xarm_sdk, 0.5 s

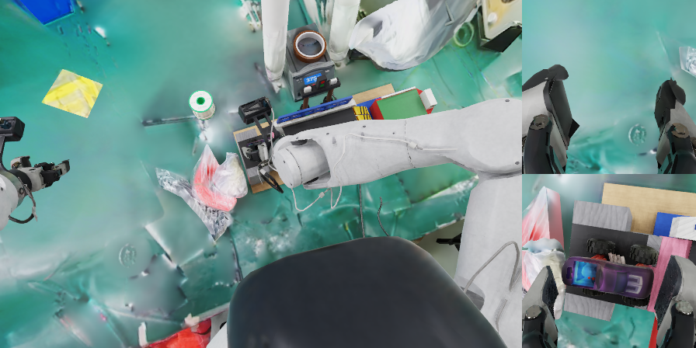R 462 -42 162, 49 25 -83, 22 -96 -15, 86. L 488 421 283, 49 -9 -87, -17 -99 1, 66. Camera 193 25 1044, 21 -5 -98, -25 -97 0
right.set_servo_cartesian([462.5, -41.9, 162.4, -169.6, -32.0, 7.5])
right.set_gripper_position(610)
left.set_servo_cartesian([488.2, 421.4, 283.4, 179.6, -29.8, -9.7])
left.set_gripper_position(468)

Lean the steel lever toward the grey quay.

right.set_servo_cartesian([438.9, -72.6, 191.9, -169.8, -30.9, 7.3])
right.set_gripper_position(557)
left.set_servo_cartesian([488.2, 421.3, 283.2, 179.7, -29.8, -9.7])
left.set_gripper_position(466)
